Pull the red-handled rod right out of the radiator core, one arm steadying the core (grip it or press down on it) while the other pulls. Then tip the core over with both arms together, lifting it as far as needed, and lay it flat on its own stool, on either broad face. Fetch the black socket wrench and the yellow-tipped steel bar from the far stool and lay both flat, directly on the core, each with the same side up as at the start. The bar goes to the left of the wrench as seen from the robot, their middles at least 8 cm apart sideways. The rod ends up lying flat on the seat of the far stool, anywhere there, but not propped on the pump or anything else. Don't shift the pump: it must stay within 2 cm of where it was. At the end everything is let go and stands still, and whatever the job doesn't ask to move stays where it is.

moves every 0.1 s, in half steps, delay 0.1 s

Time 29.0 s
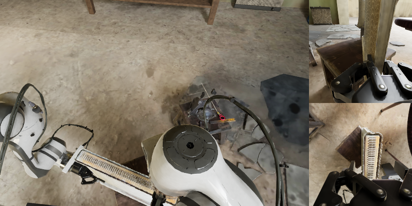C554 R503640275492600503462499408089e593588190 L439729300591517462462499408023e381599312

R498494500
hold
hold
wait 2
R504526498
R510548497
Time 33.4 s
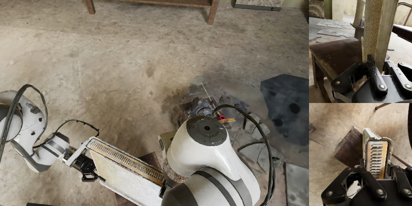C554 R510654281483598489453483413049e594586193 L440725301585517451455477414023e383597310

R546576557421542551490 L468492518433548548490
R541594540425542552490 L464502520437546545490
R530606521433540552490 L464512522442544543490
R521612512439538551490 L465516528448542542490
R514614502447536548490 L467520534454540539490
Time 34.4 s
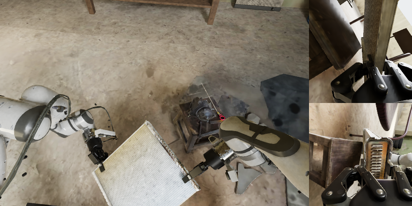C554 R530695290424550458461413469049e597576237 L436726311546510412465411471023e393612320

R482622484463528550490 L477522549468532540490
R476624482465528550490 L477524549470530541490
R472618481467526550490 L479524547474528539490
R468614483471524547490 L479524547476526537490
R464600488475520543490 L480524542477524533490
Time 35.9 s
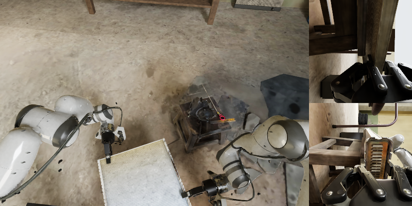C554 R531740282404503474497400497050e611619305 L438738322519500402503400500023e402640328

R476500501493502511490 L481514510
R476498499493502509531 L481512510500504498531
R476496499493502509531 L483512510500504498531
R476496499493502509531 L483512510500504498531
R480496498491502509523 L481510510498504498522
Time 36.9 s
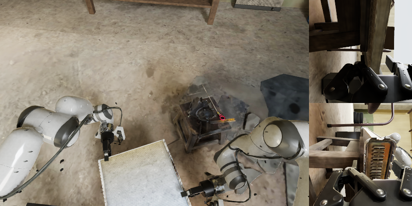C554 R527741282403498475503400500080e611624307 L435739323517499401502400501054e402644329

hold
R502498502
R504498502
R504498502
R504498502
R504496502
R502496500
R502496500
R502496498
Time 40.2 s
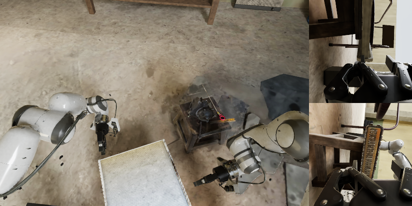C554 R550738298407513465493402483077e615612300 L426734335518502402503400499054e396644332

R606470645556452456500 L484476500496502496500
R606478643558452456495 L490484499
R606484643558452456500 L492488499496500496500
R611490647556454458495 L492490497494500497500
R613492651556454458500 L492490497494500497500
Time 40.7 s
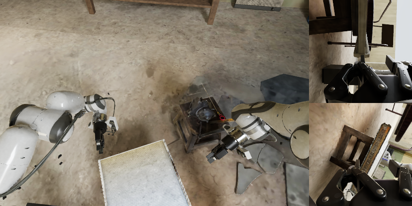C554 R572729328430553452481421441069e610598288 L424732335517501401503400499054e395643332

R615494652556454458495 L492492499
R615494654558454457500 L494496503
R616492656558452459500 L496498502
R616490658558452459500
R616490660558452461495
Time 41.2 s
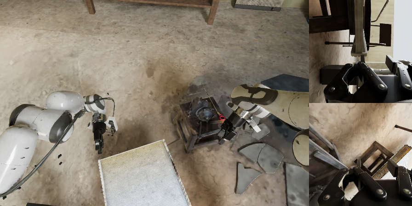C554 R590724352458582460483450415064e608594285 L423730335517499401502400501054e395643332

R616490660556450462495 L500504502
R613490655554452462494 L502504502
R611490651552452462500 L502504502
R588518623545458467500 L502504502
R567544595535464474500 L502504502
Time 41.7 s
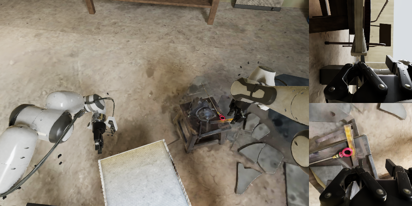C554 R610717380488598487500486401057e606594285 L423730335517499401502400501054e394643332

R541568560524474481500 L502504502
R526582533515480486500 L502502504
R516572518507486491500 L502502504
R513554513503490494500
R513536513503492494500
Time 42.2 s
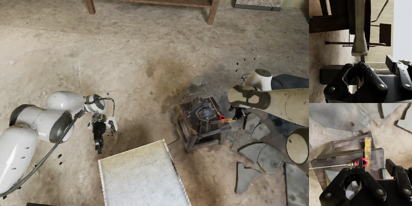C554 R615724388498600499511499401057e606596287 L423731335517499401502400501054e394643332

R513528513504494496500
R511526511502494496500
R511528509502494496500
R509526507502494496500
R507522507
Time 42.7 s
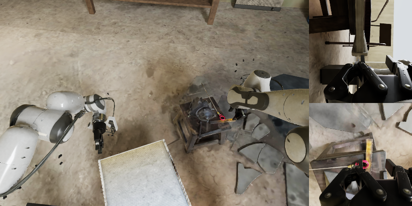C554 R617726389499600500513500401057e606597288 L423731335517499401502400501054e394644332

R503512506
R500504504
R500496504
R500494504
R500494504
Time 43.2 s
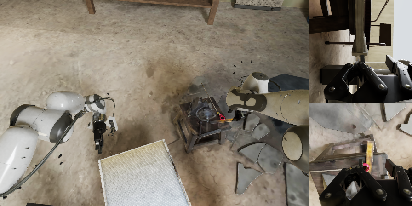C554 R617728389500600500514500401057e606598289 L423731335517499401502400501054e394644332

R500496502
hold
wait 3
R498520498
R498542498498502500500
R498558498
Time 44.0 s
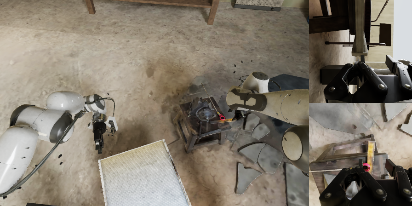C554 R617728389500600500514500401057e606599290 L423731335517499401502400501054e394644332

R498568502
R497562506
R497552508
R495538511
R493530513
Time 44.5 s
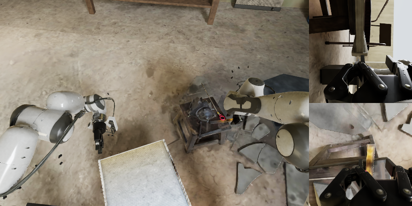C554 R618738388501600499514498401057e606603294 L423731335517499401502400501054e394644332

R493522511
R493518511
R493514509
R493510509
R493508509502504504460
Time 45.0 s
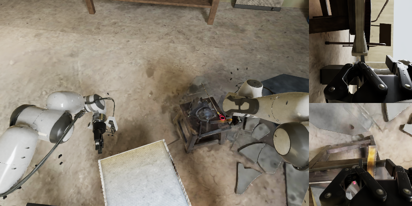C554 R618741388501600499514498401057e606605295 L423731335517499401501400501054e394644332

R493506509502504504460
R493506509502504504460
R493506507502504504460
R494506505502504504466
R498504502500504502476
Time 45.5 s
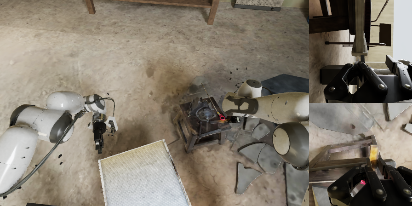C554 R617741389501600500514500401019e606605296 L423731335517499401502400501054e394644332

R500500496500504502481
R500500496500504502482
R500500496500502502481
hold
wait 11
R501492492
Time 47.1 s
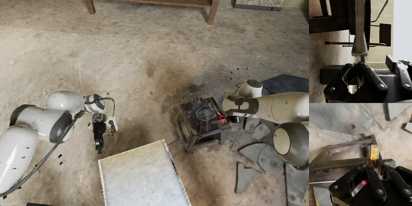C554 R617741389500600500513500401019e606604295 L423731335517499401502400501054e394644332

R502484486
R505482471
R505478457
R507470449
R506460445
R503460455
R500462466
R499468474
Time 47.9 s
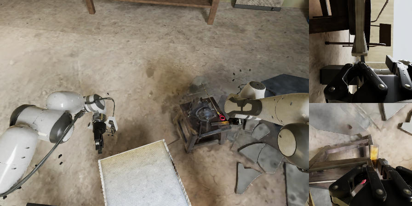C554 R618739385500600500512500401019e607602293 L423731335517499401502400501054e394644332

R500476478
R500478480
R500480482
R500480486
R501484490
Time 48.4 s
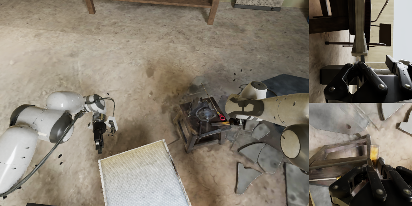C554 R618737383500600500512500401019e607600291 L423731335517499401502400501054e394644332

R501490494
hold
hold
R502506502
R502504504
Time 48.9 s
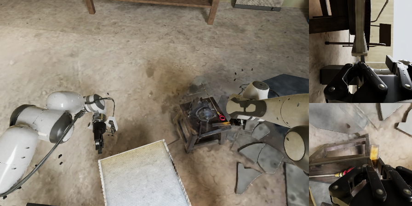C554 R618735381500600500513500401019e606598289 L423731335517499401502400501054e394644332

R502504504
R503504506
R503504506
R503504506
R503504506
R501504506
R500504504
R500504504
R500504504
R500504504
R501502506
R500500504
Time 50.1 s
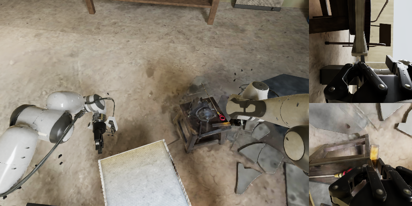C554 R618736382500600500514500401019e606598289 L423731335517499401502400501054e394644332

hold
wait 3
R500482496
R501462494
R499432494
R499406488
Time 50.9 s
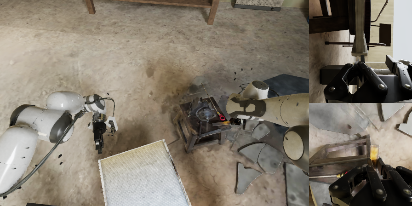C554 R619734383500600501514501401019e606597288 L423731335517499401502400501054e394644332

R461398470
R423402454496496502490
R374430431496494502490
R342458413496490502490
R326480400496490500490
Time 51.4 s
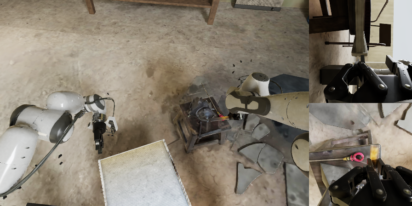C554 R605721381500600502516502401019e603591281 L423731335517499401502400501054e394644332

R328488398496488500490
R335488403498490500490
R339486409500490502490
R344484414502490502490
R344484416502490502490
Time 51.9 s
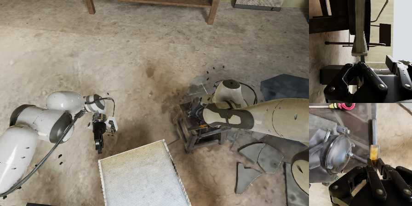C554 R570721367499600499524499403019e594587275 L423731335517499401502400501054e394644332

R346486416502490500490
R344486418502490500490
R344488420502490500490
R345488422502490502490
R345488426502490502490
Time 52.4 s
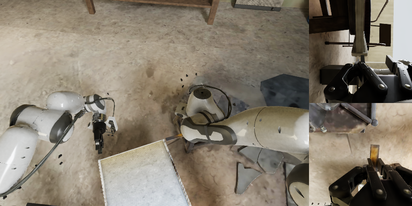C554 R541720355499600499530499405019e588587271 L423731335517499401502400501054e394644332

R344490433502490502490
R342492439502490500490
R339496441500490500490
R337502441500490500490
R337504441498490498490
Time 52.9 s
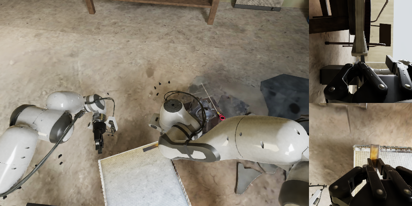C554 R507718341497600501538502407019e578589269 L423731335517499401502400501054e394644332

R337504441496490496490
R335502444496490496490
R348508450496490496490
R358516455496490496490
R402542472496494496490
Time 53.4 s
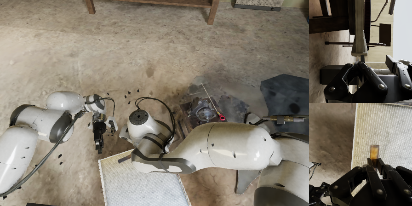C554 R479719330497600501544502410019e568595271 L423731335517499401502400501054e394643332

R438568485
R474574497
R488572503
R491554507
R490538505
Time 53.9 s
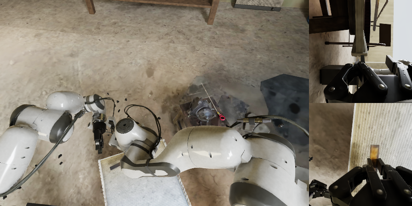C554 R470730327499600499546499411019e560604276 L423731335517499401502400501054e394643332

R490524503
R490516501
R492512501
R492510501
R492506501
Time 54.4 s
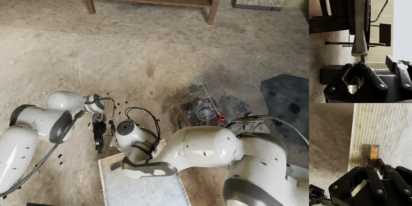C554 R470736327499600498546499411019e558607278 L423731335517499401502400501054e394643332

R494502501
R494500501502498502523
R494498501502498502523
R494498499502498502523
R498500498502500500514
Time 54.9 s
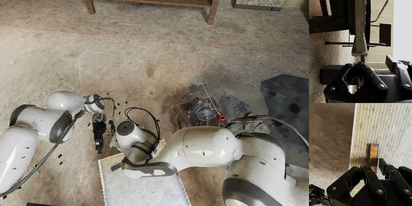C554 R469736327498600499546500411037e558607278 L423731335517499401502400501054e394643332

R500502498502500500505
hold
hold
hold
hold
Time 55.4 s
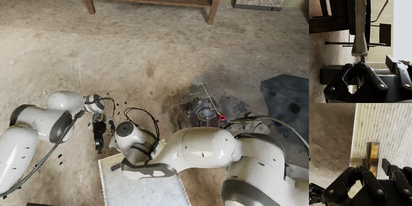C554 R469736327498600500546500411042e557607277 L423731335517499401502400501054e394643332

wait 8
R502474500
R502452500
R532428513502492498500
R563412521504486496500
R617424538505474489500
R660442549507466487500
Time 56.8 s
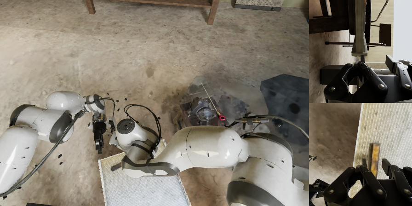C554 R473728332498600503550504413042e562602276 L423731335517499401502400501054e394643332

R685460556508460485505
R693472555510458485505
R689474554513456487505
R683474551513454489500
R679474551513454489500
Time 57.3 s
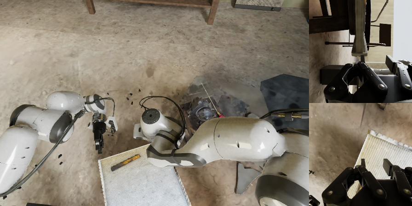C554 R506724346506599511569504428048e575593273 L423731335517499401502400501054e394643332

R677472551513454489500
R675472553513456489500
R673472554513456489500
R671472554513456489506
R671472556513454489506
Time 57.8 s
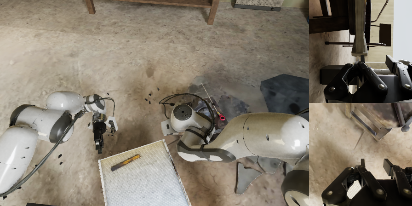C554 R539722359509597522586504449050e586587271 L423731335517499401502400501054e394643332

R665472554511456489506
R659474553511458489500
R624496547509464491500
R591520542509470493500
R549536529506478495500
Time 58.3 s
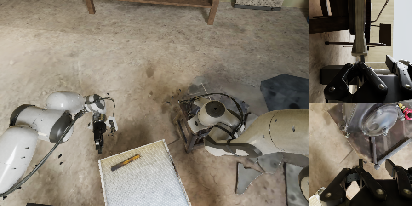C554 R565720369509595531595502469056e594585270 L423731335517499401502400501054e394643332

R521546524502484496500
R504536518500490498500
R498522518500494498500
R498508522
R498502522
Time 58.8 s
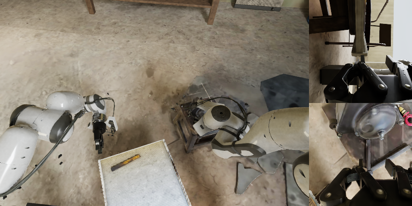C554 R570726370508594533597500476056e595587274 L423731335517499401502400501054e394643332

R498500522
R498500520
R500502518
R501504512
R501504506
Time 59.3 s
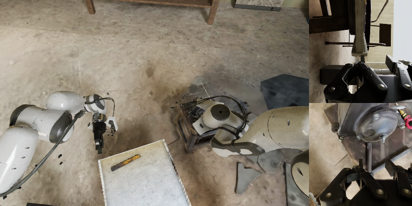C554 R569725373508594534597501476056e595587275 L423731335517499401502400501054e394643332

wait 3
R502496498
R504498498
R504498498
R504498498
R504498498
R504498498
R502496498
R502496498
R502496498
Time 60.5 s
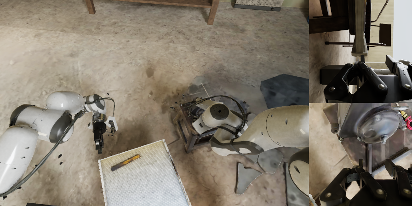C554 R569726373508594533597500477056e595588276 L423731335517499401502400501054e394643332

R500496498
R500496498
R500496498
R500496498
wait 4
R500502496
R500520504
R501540512
R502556518
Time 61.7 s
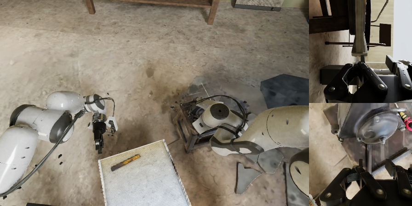C554 R570726373509594533597499477056e595588276 L423731335517499401502400501054e394643332

R501568526
R498566532
R492560535
R490550533503500506500
R489542529505500506500
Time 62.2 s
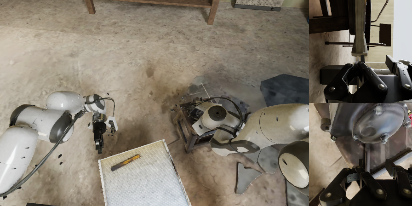C554 R572734374510594531597497477056e593592281 L423731335517499401502400501054e394643332

R489534527505500506500
R491530525505500506500
R490524521505500506500
R490520519505500506500
R490518517503500506460
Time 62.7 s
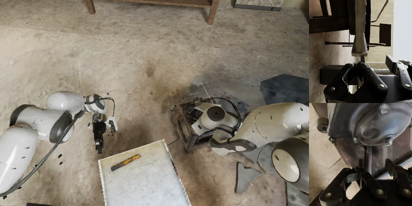C554 R572736376510594532597497477056e593594284 L423731335517499401502400501054e394643332

R490518517503502506460
R490518515503502506460
R491518513503502506460
R495514511502500504467
R499508506502500502477
